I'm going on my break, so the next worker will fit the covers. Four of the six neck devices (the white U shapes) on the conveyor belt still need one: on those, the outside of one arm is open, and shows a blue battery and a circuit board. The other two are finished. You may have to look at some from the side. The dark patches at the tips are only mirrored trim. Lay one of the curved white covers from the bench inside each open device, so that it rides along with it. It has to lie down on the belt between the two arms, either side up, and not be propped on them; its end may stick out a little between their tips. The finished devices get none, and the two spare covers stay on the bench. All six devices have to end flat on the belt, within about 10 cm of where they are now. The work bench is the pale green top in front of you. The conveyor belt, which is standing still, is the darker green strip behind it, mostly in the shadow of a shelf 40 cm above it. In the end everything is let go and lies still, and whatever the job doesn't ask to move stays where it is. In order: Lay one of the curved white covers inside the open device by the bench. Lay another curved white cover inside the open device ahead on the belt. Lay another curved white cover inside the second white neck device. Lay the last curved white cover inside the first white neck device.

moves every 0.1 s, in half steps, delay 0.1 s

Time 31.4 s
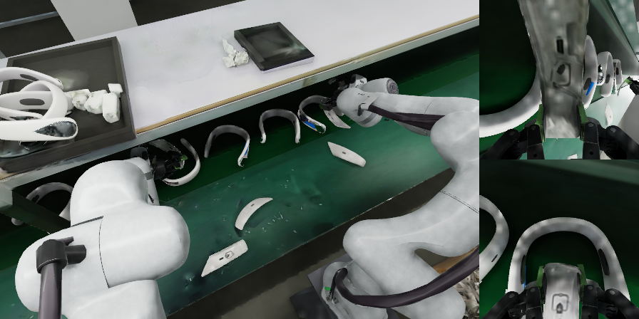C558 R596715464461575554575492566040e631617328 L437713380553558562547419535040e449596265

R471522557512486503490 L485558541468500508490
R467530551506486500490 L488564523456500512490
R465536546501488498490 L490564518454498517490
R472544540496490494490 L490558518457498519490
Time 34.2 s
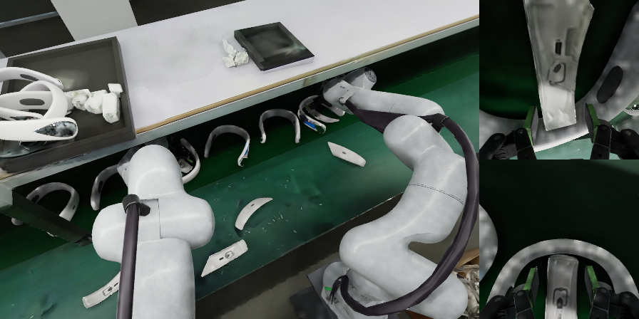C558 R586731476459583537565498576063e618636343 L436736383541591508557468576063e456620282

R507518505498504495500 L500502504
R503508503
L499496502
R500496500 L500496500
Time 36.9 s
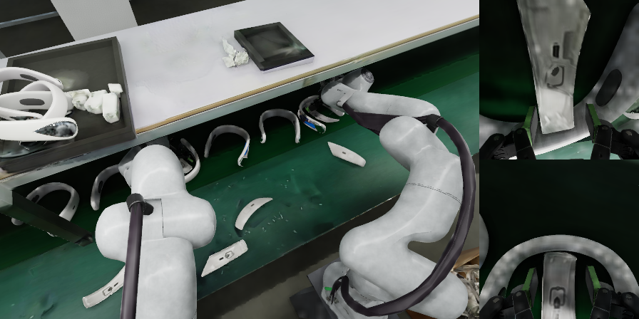C558 R587734477463585537567497575064e616637343 L436736383540591508557468576064e457621283

hold
hold
R499492502506500502500 L499494502505502498500
R499484502509500504500 L499486502513500495500
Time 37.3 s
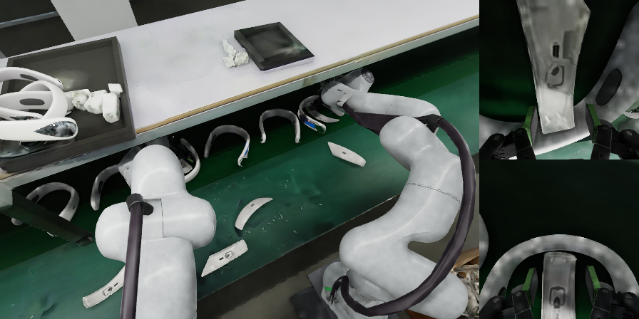C558 R587734477463585537567497574064e617637343 L436736383540591508557468576064e456620283

R499476497513500505513 L500476504520500489500
R499468493515498506513 L498470504527498488500
R503462488517496505512 L497466501530498485500
R506460485520494504500 L498464499530498485500
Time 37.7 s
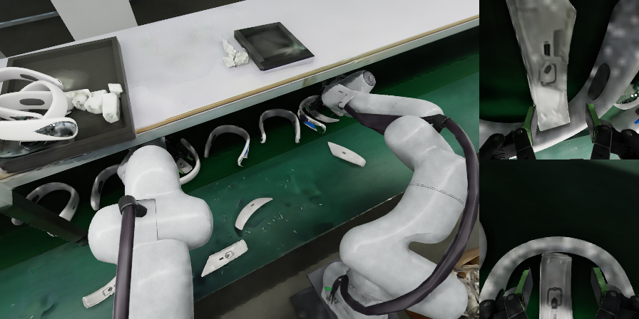C558 R588731478462582543569494572077e619635342 L436733384545588517556458571063e455617281

R515466474516494503500 L499458497536498482513
R526474463513494501500 L500452500539498480513
R535480452507494499500 L500446500543498479513
R542480446504494495500 L499444497544496477500
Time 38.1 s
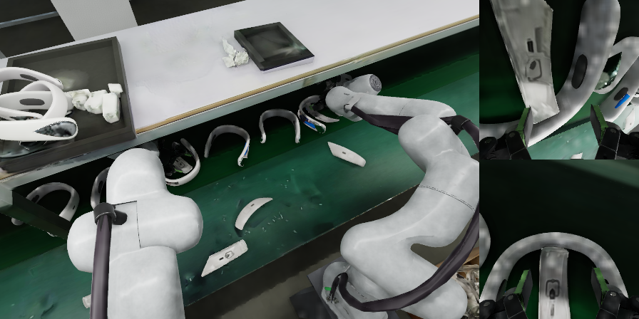C558 R591727475461578549569489572077e625631338 L437727385555577532550439561076e450611277

R546478437502494490500 L510442496545498480500
R548474431500496485500 L525440491546500483500
R546472428498496480500 L529442467546500485500
R546472426496498474500 L527444440544500488500
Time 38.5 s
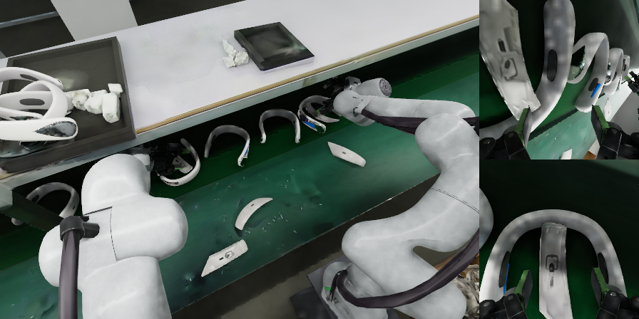C558 R598725467464579549569487571077e629624333 L439719385562561549543421544076e445605272

R539476438495500476500 L517454433534500491500
R536474439495502476500 L508454419534500491500
R537472442494504474500 L505450415535498489500
R533476449495504476500 L503456425533498490500
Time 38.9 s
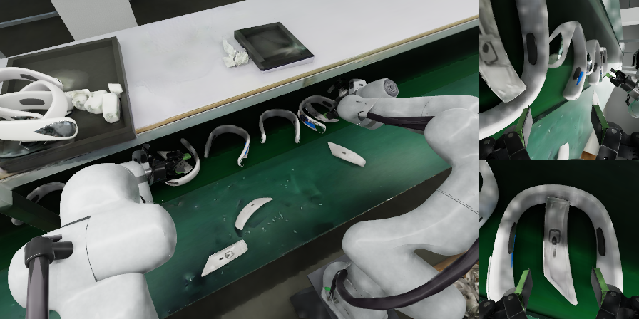C558 R605722457473584547567481572077e628613328 L442713376565547559539412526076e443598265

R529476452495504476500 L497460420531500494500
R526474454495502476500 L491462418531502498500
R525474456495502476500 L486462414533504499500
R516478472497502481500 L487470438524502499500
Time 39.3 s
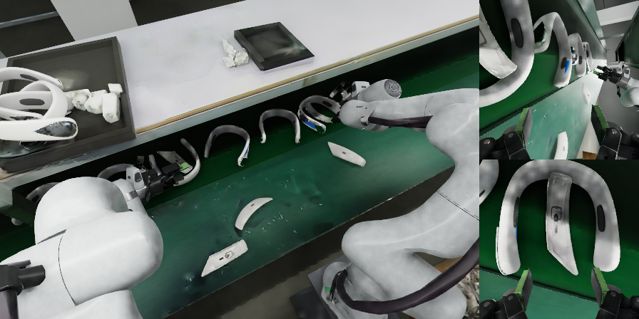C558 R610720449483588545566476572077e623604324 L443708363568535565537408510076e440592259

R514478473494502482500 L477476436520502504500
R512480471494502482500 L470482433518506510500
R515482465491502479500 L465484422519510512500
R509484473494502482500 L470488433513510510500
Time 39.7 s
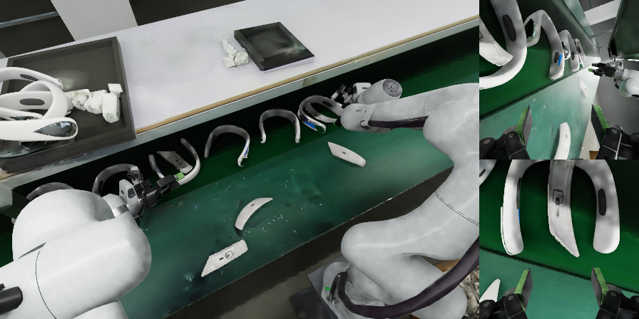C558 R614719443491590542565473571077e618598322 L440706353568528567540408498076e438589254

R508482471493502482500 L461494427509514515500
R507482468491500481500 L456500423505516519500
R511482463489500480500 L451502416505520524500
R507484473489500485500 L458500435503516519500
